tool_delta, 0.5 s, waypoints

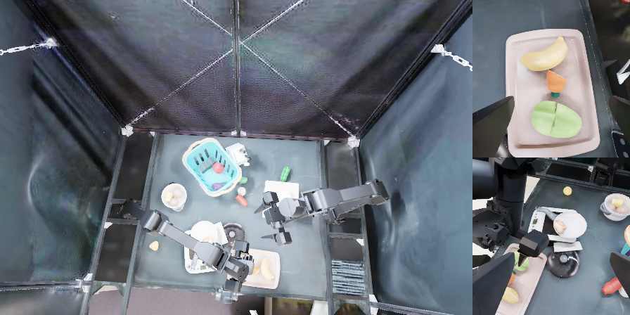R 65 1047 175, -76 62 -20, -25 0 97, 86. L 12 1233 33, 51 85 -11, -22 0 -98, 86. Camera 1351, -2 92 38, 100 2 0

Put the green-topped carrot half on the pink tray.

done
